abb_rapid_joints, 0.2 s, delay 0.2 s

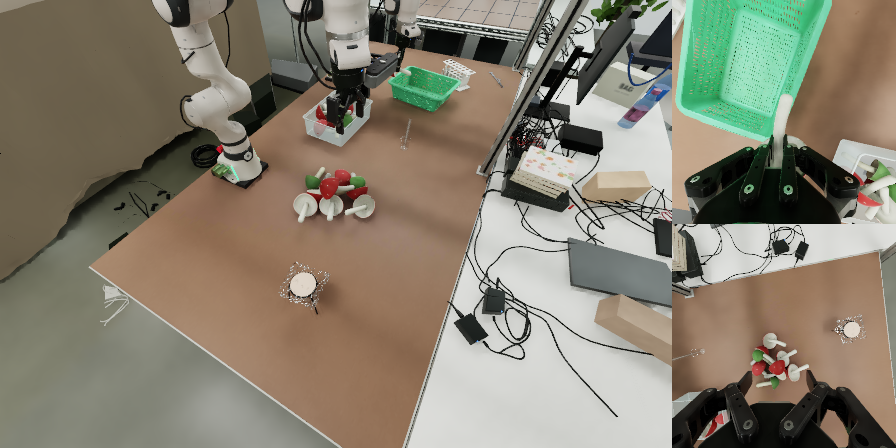R joints -12 0 6 -95 1 98 3, 566 -574 456, 5 2 -100, -15 -99 -3, 88. L joints -20 -15 -1 -150 -1 132 -30, 376 384 190, -3 0 -100, 17 -99 -1, 17. Camera 851 -1144 874, -31 51 -80, 87 48 -2
T_ROB_R: MoveAbsJ [-11.8,0.0,6.0,-95.4,1.4,97.6,3.0], vmax, fine, tool0;
T_ROB_R: g_MoveTo 87.8;
T_ROB_L: MoveAbsJ [-20.2,-15.5,-0.9,-150.2,-1.3,131.9,-29.8], vmax, fine, tool0;
T_ROB_L: g_MoveTo 17.4;

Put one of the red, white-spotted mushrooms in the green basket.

T_ROB_L: MoveAbsJ [-16.0,-9.2,4.8,-147.7,1.0,137.3,-20.8], vmax, fine, tool0;
T_ROB_L: g_MoveTo 0.0;
